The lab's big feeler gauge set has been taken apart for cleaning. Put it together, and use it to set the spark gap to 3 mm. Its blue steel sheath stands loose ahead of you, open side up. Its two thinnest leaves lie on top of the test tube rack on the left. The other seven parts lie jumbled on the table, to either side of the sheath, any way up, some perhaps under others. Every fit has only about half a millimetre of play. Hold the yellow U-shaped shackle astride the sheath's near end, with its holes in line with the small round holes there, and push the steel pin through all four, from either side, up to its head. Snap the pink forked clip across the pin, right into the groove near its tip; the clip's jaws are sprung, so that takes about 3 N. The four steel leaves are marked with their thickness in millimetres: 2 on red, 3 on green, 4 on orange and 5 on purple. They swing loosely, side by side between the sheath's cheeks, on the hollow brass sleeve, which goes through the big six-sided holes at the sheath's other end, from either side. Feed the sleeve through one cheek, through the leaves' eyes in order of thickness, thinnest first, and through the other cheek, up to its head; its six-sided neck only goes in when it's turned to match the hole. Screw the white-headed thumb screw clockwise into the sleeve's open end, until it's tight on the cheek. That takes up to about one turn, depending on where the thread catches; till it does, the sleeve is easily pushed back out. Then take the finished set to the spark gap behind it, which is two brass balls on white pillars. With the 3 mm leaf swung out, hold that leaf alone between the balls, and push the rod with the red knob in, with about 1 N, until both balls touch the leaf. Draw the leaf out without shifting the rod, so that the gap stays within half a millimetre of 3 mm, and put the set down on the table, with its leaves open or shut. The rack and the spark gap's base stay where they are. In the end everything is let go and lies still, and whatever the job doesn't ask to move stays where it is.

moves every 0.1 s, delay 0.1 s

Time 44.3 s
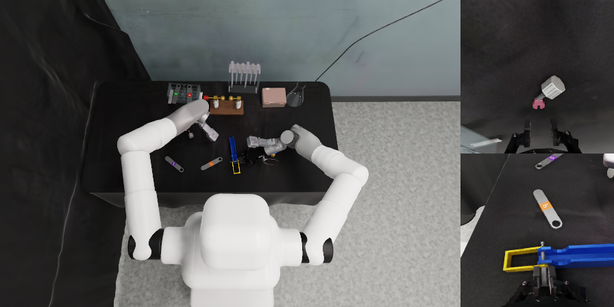C571 R516806347420557482485509598012e603719307 L445803390462591519455500411028e431700323

L502500500
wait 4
L501504500
L501508500
L501509500
L500507500
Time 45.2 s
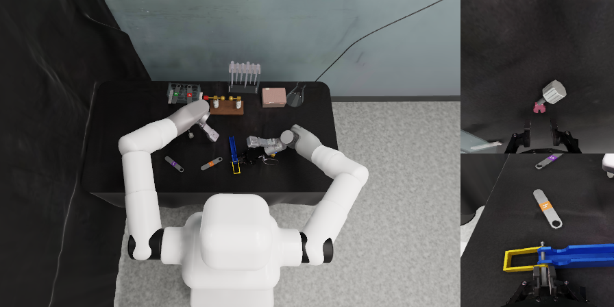C571 R516806347420557482485509598012e603719307 L446805390462591519455500411028e431702323

L500506500
L500507500
L500508500
L500505500
